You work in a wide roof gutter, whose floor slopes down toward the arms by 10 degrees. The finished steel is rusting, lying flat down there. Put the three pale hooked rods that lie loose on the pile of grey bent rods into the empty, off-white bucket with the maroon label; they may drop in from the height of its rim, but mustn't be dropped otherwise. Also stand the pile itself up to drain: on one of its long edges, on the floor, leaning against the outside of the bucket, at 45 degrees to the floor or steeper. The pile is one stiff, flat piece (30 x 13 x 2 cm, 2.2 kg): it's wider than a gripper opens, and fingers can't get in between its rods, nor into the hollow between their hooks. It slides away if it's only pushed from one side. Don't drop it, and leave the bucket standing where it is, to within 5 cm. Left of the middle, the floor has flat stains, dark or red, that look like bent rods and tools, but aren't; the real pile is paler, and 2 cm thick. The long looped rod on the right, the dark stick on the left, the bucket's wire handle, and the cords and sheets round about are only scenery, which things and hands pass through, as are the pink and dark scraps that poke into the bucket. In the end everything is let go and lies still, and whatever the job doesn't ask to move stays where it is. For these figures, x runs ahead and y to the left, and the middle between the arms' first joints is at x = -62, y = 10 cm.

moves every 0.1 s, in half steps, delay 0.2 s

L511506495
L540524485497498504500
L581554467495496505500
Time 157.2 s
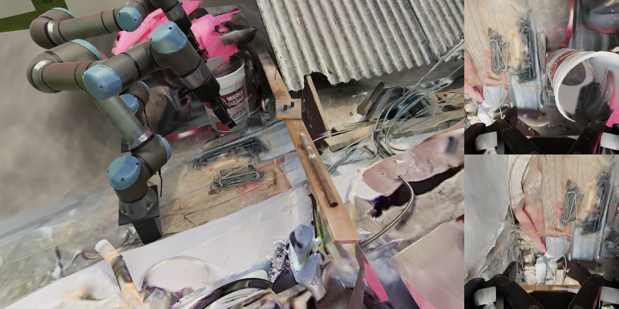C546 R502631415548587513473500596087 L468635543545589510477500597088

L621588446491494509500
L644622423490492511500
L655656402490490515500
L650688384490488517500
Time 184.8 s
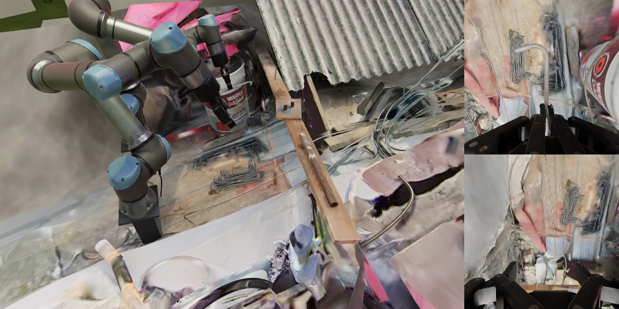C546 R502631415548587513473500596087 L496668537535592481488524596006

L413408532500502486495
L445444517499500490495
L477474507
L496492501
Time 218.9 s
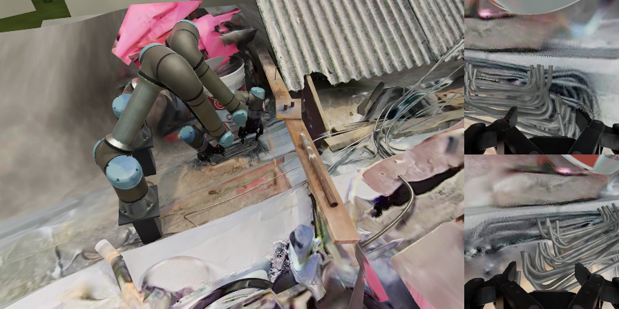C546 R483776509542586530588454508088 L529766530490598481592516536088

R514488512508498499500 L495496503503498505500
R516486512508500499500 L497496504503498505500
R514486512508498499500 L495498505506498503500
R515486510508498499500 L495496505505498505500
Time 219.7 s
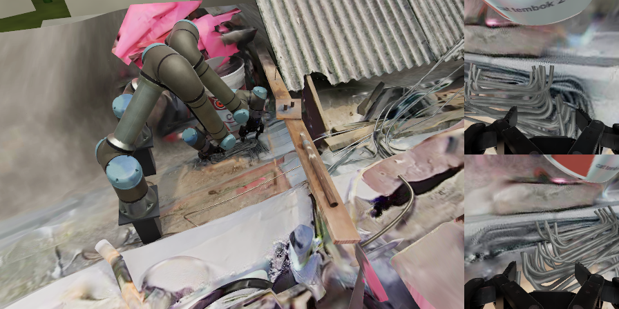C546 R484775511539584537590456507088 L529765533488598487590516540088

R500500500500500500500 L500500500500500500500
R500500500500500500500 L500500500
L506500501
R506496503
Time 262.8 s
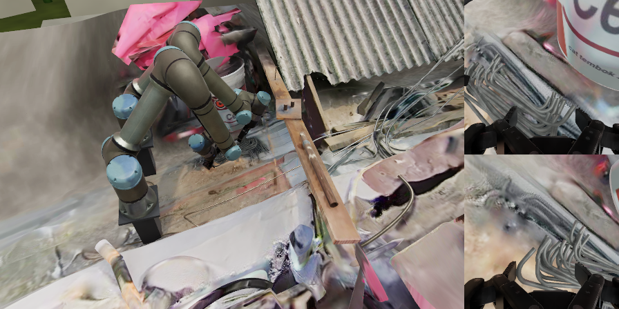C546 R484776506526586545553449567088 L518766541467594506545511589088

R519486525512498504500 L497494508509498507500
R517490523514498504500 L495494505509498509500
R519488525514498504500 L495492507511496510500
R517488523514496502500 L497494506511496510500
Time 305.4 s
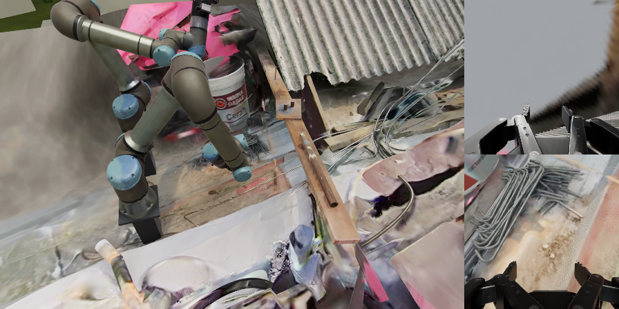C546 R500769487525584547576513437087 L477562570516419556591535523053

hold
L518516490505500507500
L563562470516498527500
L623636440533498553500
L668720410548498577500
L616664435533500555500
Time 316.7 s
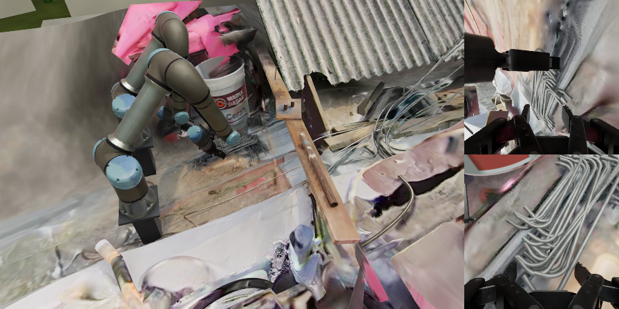C546 R484783519534588534582490443087 L473762540589540476480579558053

R500500502500498500460
R500500502500498500460
R498494500500498500460
R500494502500498500460
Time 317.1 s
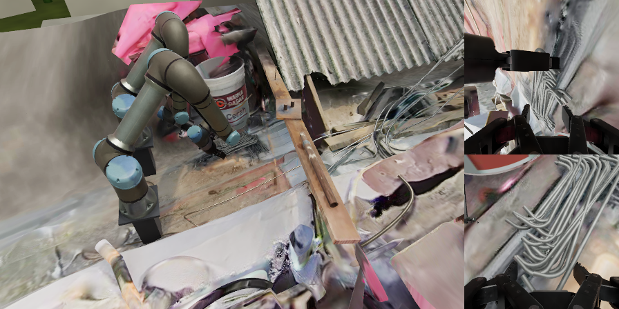C546 R484782519534588534581490443084 L473762540589540476480579558053

R500494502502500500460
R502496502
R502496502
R504496503
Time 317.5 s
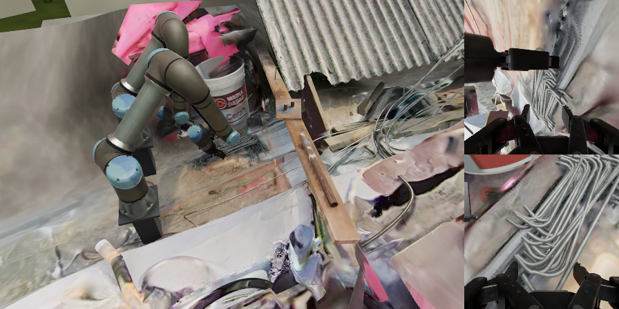C546 R484782519534588534582490444084 L473762540589540476480579558053

R504496503
R504496503
R504496503
R504496503
R504496503
R504496503
R504496503
R504496503
R504496503
R504496503
R504496503
R504496503
R504496503
R504496503
R504492501
R502490500500500502490 L500500500502500502500
R505484497497498504490 L502500498
R505480493497496506490 L505500497
R508476489497492506490 L509502495
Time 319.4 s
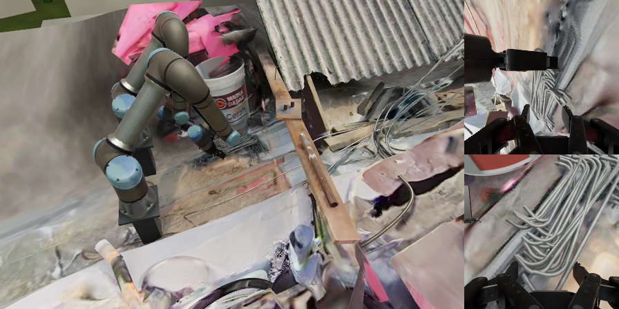C546 R484782519533588534582491443083 L473762540588541476479578559053

R508476489499492508490 L511506493
R508478489497492506490 L511508493
R507484495 L508504497
R509486495500496502490 L509504495
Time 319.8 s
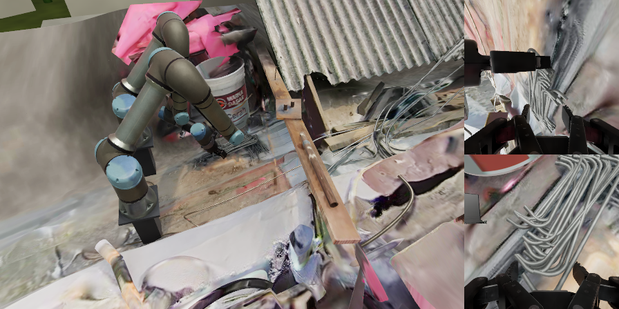C546 R485778516527590533585494447083 L475762539588541476480578559053

R509486495499496504490 L511504493
R509484491499496504490 L513506492
R509484493497496504490 L511506493
R509486493 L511506493
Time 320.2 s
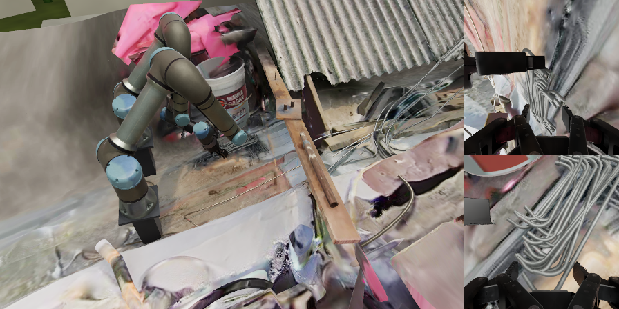C546 R485776515523592532586496450083 L477763538588541477480578559053

R506488497 L508504497
R506490499500498500490 L506504497
R506492499 L506504497
R506492497500496502490 L507506495
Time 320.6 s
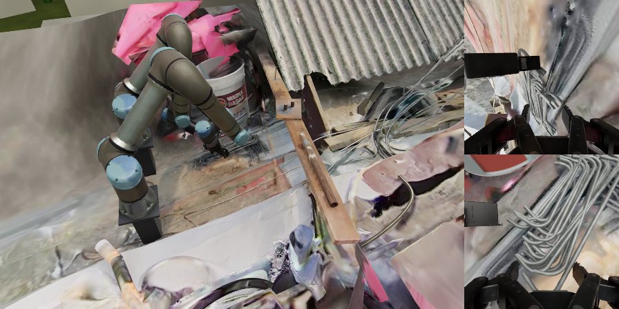C546 R486775513522592532587496451082 L479764537588541476480578559053

R506492497 L507504495
R506492497 L506504497
R506492499500498500490 L506504497
R506492499 L506504499
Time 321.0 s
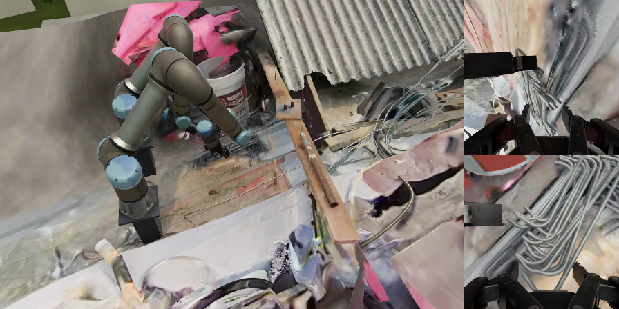C546 R487774512520593532588497453082 L480764536588541476480578559053

R506492499 L505504497
R506492501500498500490 L505502497
R506494501 L503502496
R504494501 L502502498
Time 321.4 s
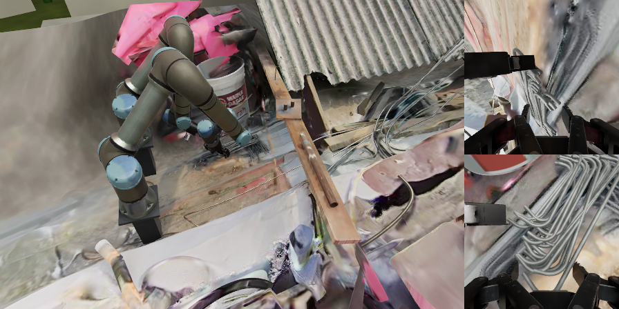C546 R487773512519593531588497453082 L481765536588541476480578559053

R504496501 L502502498
R504496501 L504504499
R506496499500498500490 L505502497
R504496499 L504502499
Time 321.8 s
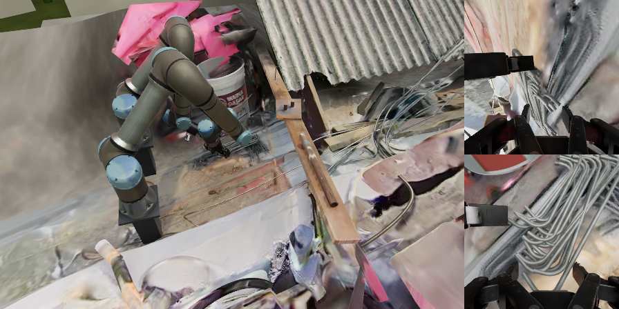C546 R487773512519593531589498454082 L482765535588541476480578559053

R504496499 L505502497
R504498499 L504502499
R504498499 L502504498
hold
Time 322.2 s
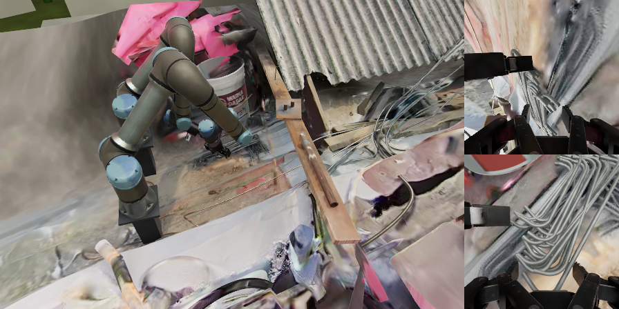C546 R488773511518593531589498455082 L483765535588541476480578559053

hold
hold
hold
L508504499
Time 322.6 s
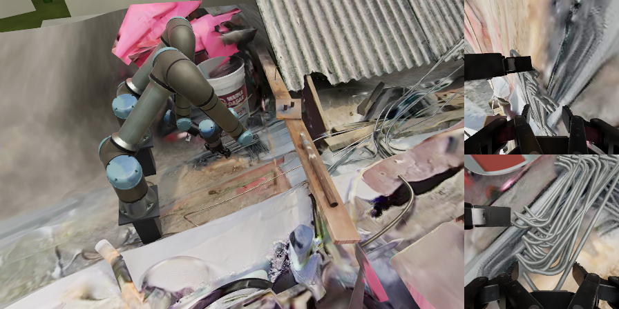C546 R488773511518593531589498455082 L483766535588541477479578559053

R500496500500498500490 L516508498
R500496500 L520512499
R500496500 L516512498
L510508499
R500498502 L510506497
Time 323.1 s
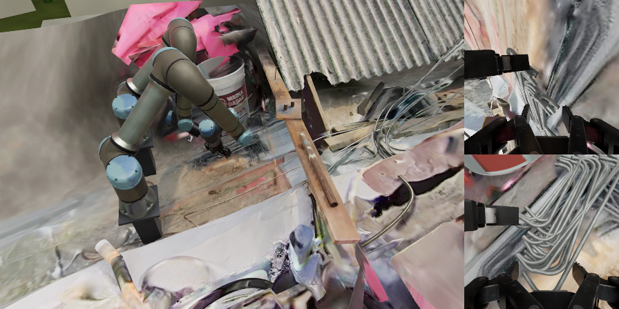C546 R488772511518593531590498456082 L486767534588541477479578559053

R500496502500500502490 L510504497
L513506496
L510506497
L510506497
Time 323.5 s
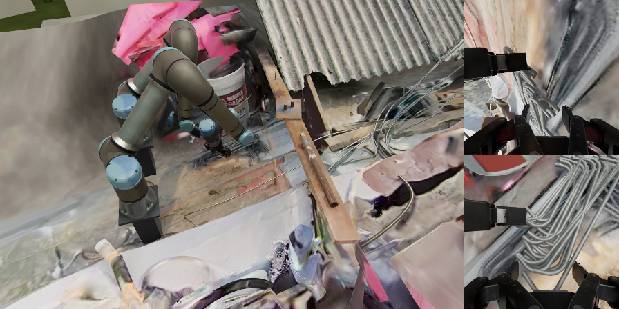C546 R488772511518593531590498456082 L488768534588541477479578559053

L506502497
L506502497
L506502497
L506504499
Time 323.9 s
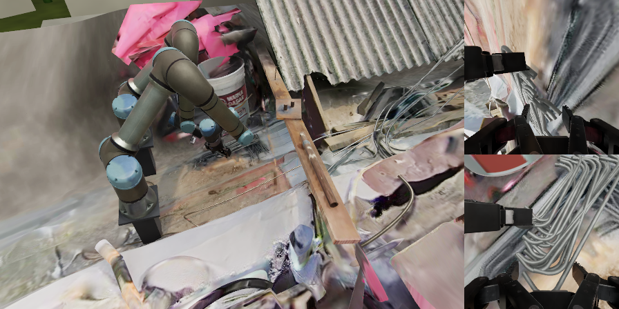C546 R488772511517593531590498456082 L490769533588541477479578559053

L506504499
L504504499
L504502499
L502502498
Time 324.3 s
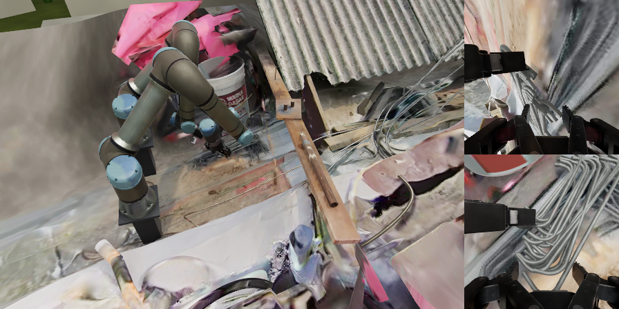C546 R488772511517593531590498456082 L491769533588541477479578559053

L504500499
L504500499
L502496498
L500494500
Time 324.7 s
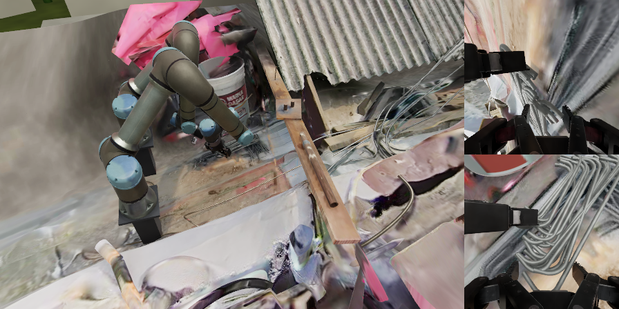C546 R488772511517593531590498456082 L491769533588541477479578559053

L500492500
L500494498
L500492498
L500492498
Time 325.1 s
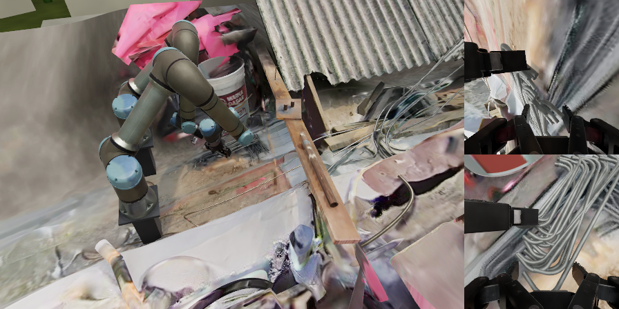C546 R488771511517593531590498456081 L492769533588541477479578559053

L500490498
L500492498
L501492496
L501494496
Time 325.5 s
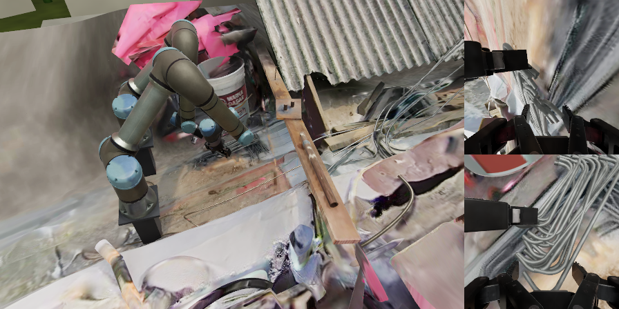C546 R488771511517593531590498456081 L491768533588542477479578559053

L503496496
L503496496
L503496496
L503496496
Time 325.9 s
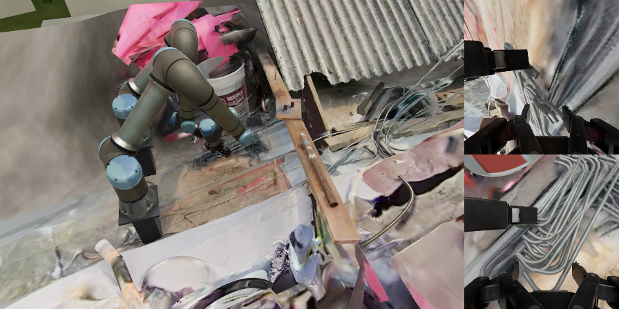C546 R488771511517593531590499456081 L491768533588542477478578559053

L503496496
L503496496
L503496496
L503496496
L503496496
L503496496
L503496496
R502504500502500500490 L503496496498502498500
R502508500506500501490 L503496496497502495500
R502512500512500502490 L500496498497502494500
R500516500514500502490 L498496498495500491500
R498518500518498501490 L496496497495498491500
R498518498520498501490 L494498499495498491500
R498520498522498501490 L494498499495500489492
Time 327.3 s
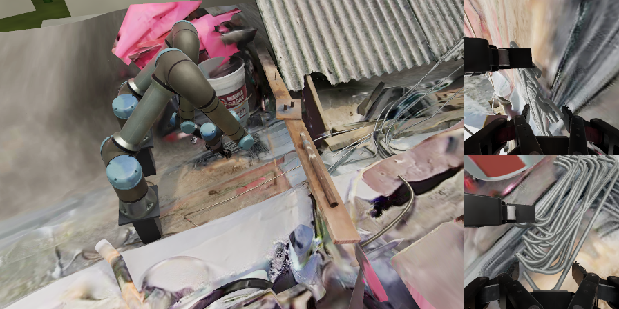C546 R489773511517591538590502456081 L492768533590537476482580557053

R498520498520498503490 L494498499495500489492
R498516498512498502490 L496500499497498494492
R498508498512498504490 L499492496495500495495
R498502498511498506490 L499488496492500497495
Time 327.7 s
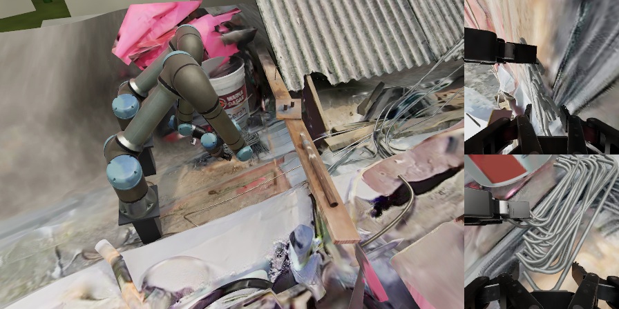C546 R489776511516585551590509458080 L491767533592530476487583554045

R496502497511498508490 L499486496492500497495
R496502497509498507490 L499488496494500499495
R496502499509498507490 L499488496494500499500
R496502499509498507490 L499486496494500497500
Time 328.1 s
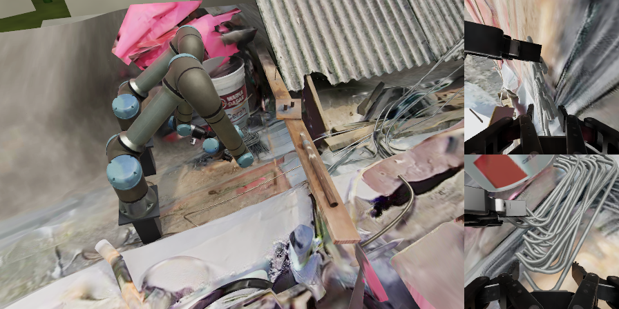C546 R489776511513582556590513459080 L491766533593528476487585551040

R496502499509498505490 L501486496494500497500
R496502497507498505490 L501488496494500497500
R496502497507498505490 L501490496
R496502497505500505490 L501490496496498499500
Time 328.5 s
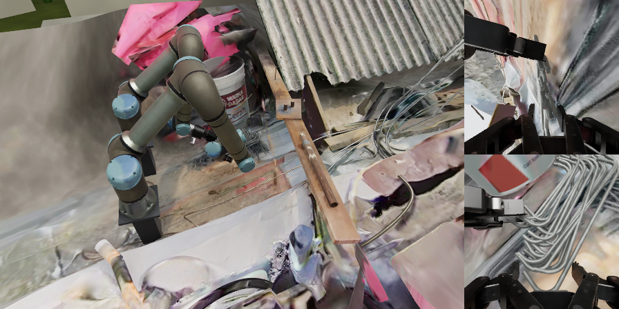C546 R489775511510579561590519461080 L490764533593527475488587548037

R496502499 L500492498
R496502499501500504490 L500492498498500500493
R496502499501498504490 L500492498498502498493
R496502497503498505490 L501492496496500497493
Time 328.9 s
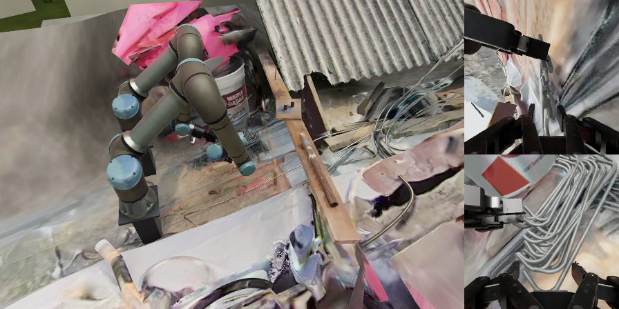C546 R489775511508577564590522462080 L490763532593526476487588546037

R496502497506500503490 L503490494
R496502499 L503492496
R494502499503500505490 L501492496498502500500
R494502499503498506490 L501492496496500499500
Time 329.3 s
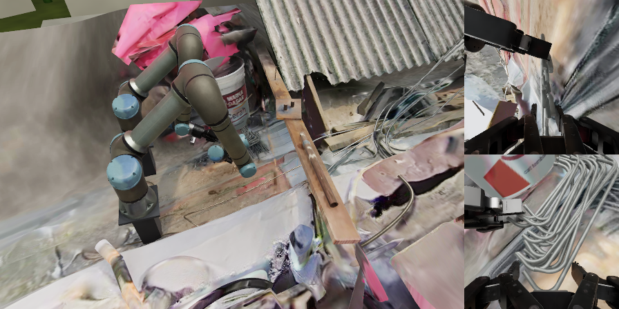C546 R489775511506575565590524463080 L490762532594525476488589544030

R496502499 L501492496
R496502499 L502498500
R496502499
R496502499 L500502502
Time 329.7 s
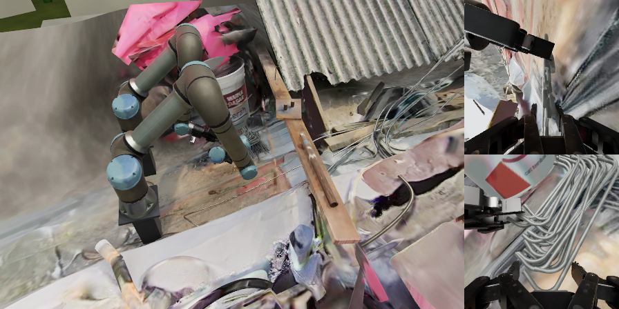C546 R489774511504574567590527464080 L490761532594525475488590543030

R496502499
R496502499 L498502502500500500470
R496502499 L500502500500500500470
R496502499 L500502500500500500471
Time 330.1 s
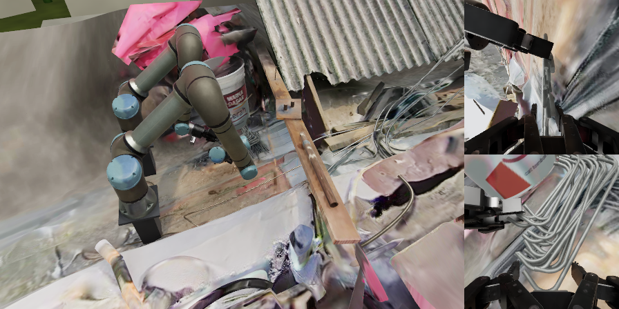C546 R489774511504574567590527465080 L490761532594525475488590543030

R496504499 L500498498500502500480
R496502499 L500498498500502500480
R496502499 L500498498500502500480
R496502499
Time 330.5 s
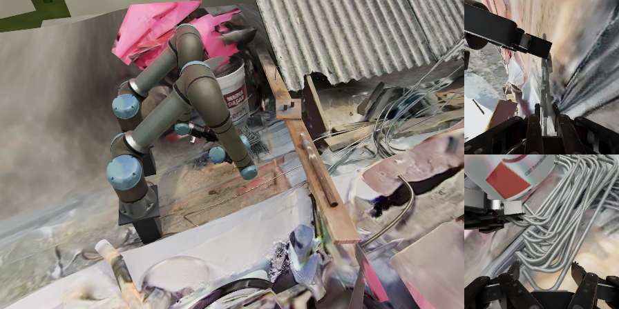C546 R489774511504574567590527465079 L490762532594525475487590543020

R496502499
R496502499
R496502499
R496502499
R496502499
R496502499
R496502499
R496502499
R496502499
R496502499
R496502499
R496502499
R496502499
R496502499
R496502499
R496502499
R496502499500500500514
R496502499500500500508
R496502499500500500508
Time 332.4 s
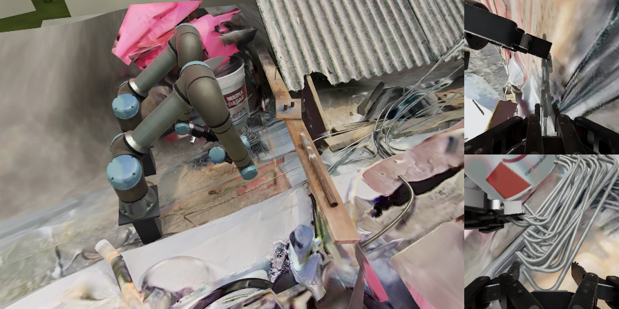C546 R489774511504574567590527465079 L490762532594525475487590543020

R498502500500500502506
hold
hold
hold
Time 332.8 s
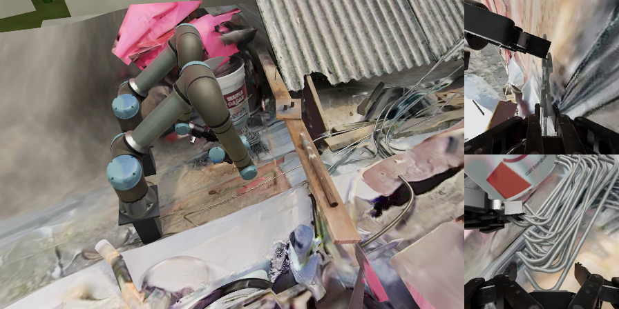C546 R489774511504574567589527465087 L490762532593525475488590543020

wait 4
R501490494
R504480486
R506476487
R514478490498504500500
R519478495498506500500
